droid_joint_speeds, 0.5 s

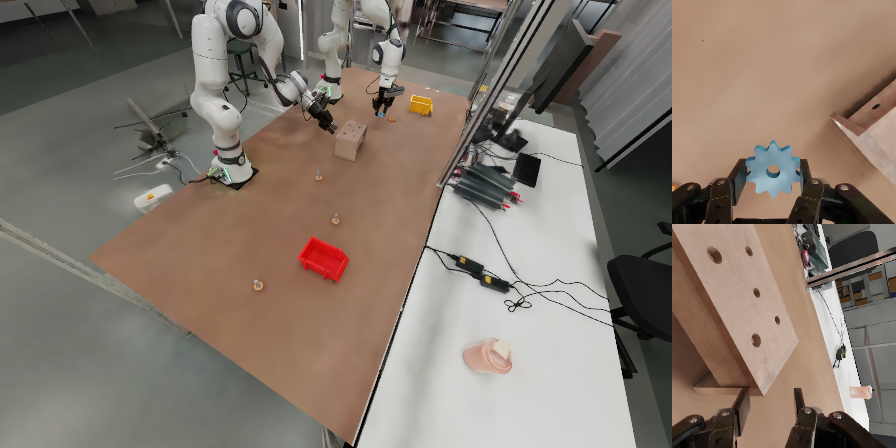R joints 76 16 -3 -133 -80 119 68, 329 -86 156, 87 -12 -48, 43 -29 86, 44. L joints -17 16 -17 -118 7 132 -2, 492 208 170, 0 0 -100, -58 -81 0, 52. Camera 853 -1147 882, -23 55 -80, 88 46 6

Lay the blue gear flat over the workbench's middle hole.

[-0.17, -0.24, -0.06, -0.18, 0.21, 0.29, -0.12, 0.60, -0.14, 0.08, -0.08, 0.11, 0.05, -0.04, -0.10, 0.87]
